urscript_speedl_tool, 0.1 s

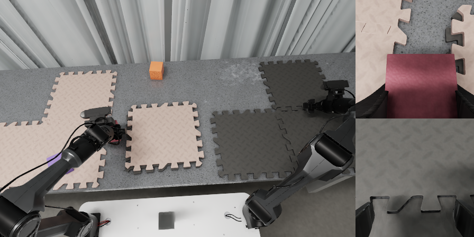R 568 746 522, -2 80 60, 100 -1 5, 87. L -273 722 389, -8 82 56, 99 -1 16, 54. Camera 795, -2 85 52, 100 2 0

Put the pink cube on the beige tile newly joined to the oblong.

speedl(in_tool([0.000, 0.000, 0.000, 0.00, 0.00, 0.00]), a=5) # right
rq_move(31) # right
speedl(in_tool([0.129, -0.035, 0.050, 0.14, 0.01, -0.21]), a=5) # left
rq_move(128) # left
